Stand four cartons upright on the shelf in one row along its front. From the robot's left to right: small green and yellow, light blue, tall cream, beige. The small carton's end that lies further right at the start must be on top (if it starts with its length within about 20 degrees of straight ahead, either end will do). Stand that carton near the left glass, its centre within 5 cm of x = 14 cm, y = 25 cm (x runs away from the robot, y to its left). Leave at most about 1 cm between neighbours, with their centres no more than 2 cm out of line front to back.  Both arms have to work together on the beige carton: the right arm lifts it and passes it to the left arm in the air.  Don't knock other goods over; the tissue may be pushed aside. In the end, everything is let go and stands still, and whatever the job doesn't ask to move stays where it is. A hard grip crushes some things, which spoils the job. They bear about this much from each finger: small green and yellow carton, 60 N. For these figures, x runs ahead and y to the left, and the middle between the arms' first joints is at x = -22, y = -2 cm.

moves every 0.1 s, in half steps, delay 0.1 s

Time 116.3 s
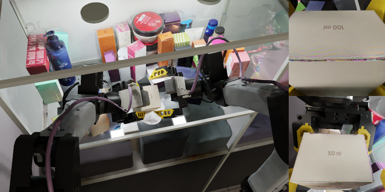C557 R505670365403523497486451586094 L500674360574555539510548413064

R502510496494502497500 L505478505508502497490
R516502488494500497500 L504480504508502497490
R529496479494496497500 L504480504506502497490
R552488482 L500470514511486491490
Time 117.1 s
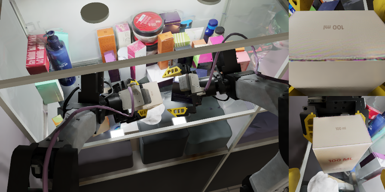C557 R516669366403525500488454588094 L501671360572549549522550417063

R551540478475522487500 L482484518504438482490
R543542481478522485500 L475482521506436481490
R536538484480522485500 L471478525508432481490
R530532487483518488500 L466472528510430481490
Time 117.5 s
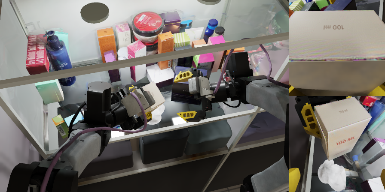C557 R524673364405530508495461592094 L502672358562546563545545423063

R523528491487516490500 L462470528512428481490
R517526494487514492500 L459468525515428480490
R515526492489512493500 L457470523515426480490
R513522495491510493500 L455470521515424480490
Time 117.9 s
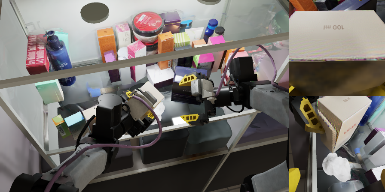C557 R527676362406533512500466594094 L501673357546544577567540437063

R512518497493510493500 L453468519515424480490
R510514499495508493500 L450476518515422480490
R510514497496506496500 L448488516512420481490
R510512497496506496500 L448486516512420481490
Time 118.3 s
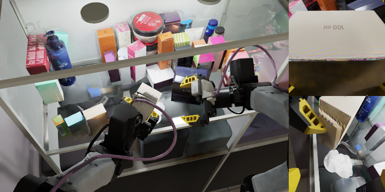C557 R528677362407535514502469595094 L501674356527542586584534457063

R508512497496504496500 L448484516512420481490
R506512497 L444486514512420481490
R506512497 L444484512514420482490
R507510495 L444486510514420484490
